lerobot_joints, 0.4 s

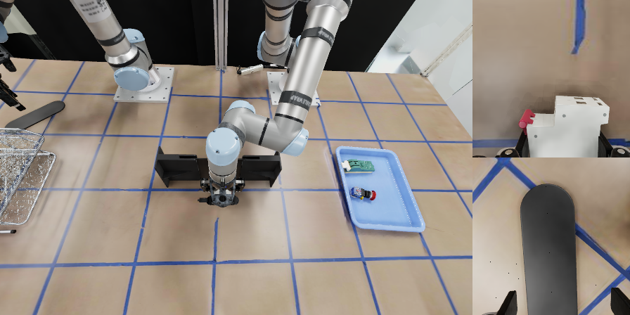R joints 13 -83 122 -128 -89 149, 231 -786 89, 0 0 -100, 72 69 0, 88. L joints -111 -125 -91 -53 90 -21, 573 17 31, 0 0 -100, 1 -100 0, 64. Camera 818 20 709, -50 6 -87, 2 100 6
{"right_j1.pos": 13.1, "right_j2.pos": -82.9, "right_j3.pos": 121.8, "right_j4.pos": -128.4, "right_j5.pos": -89.2, "right_j6.pos": 148.8, "right_grip.pos": 100, "left_j1.pos": -111.0, "left_j2.pos": -125.0, "left_j3.pos": -91.4, "left_j4.pos": -53.1, "left_j5.pos": 90.4, "left_j6.pos": -21.1, "left_grip.pos": 73}

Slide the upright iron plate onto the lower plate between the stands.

{"right_j1.pos": 12.7, "right_j2.pos": -75.2, "right_j3.pos": 124.1, "right_j4.pos": -138.4, "right_j5.pos": -89.2, "right_j6.pos": 147.8, "right_grip.pos": 100, "left_j1.pos": -111.2, "left_j2.pos": -125.8, "left_j3.pos": -91.8, "left_j4.pos": -51.9, "left_j5.pos": 90.4, "left_j6.pos": -21.5, "left_grip.pos": 27}
